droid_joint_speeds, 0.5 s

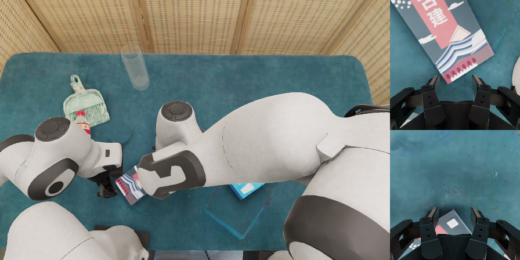R joints 26 19 26 -141 13 154 69, 245 138 27, -24 10 -97, -94 -26 20, 50. L joints -34 -81 102 -175 88 97 2, 191 300 34, -15 -17 -97, -94 -27 19, 50. Camera 79 35 871, 36 4 -93, 14 -99 1

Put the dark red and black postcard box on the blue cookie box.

[0.01, 0.00, -0.01, 0.00, 0.01, 0.00, 0.00, 0.41, 0.00, 0.04, -0.02, 0.00, -0.02, 0.04, 0.00, 0.41]
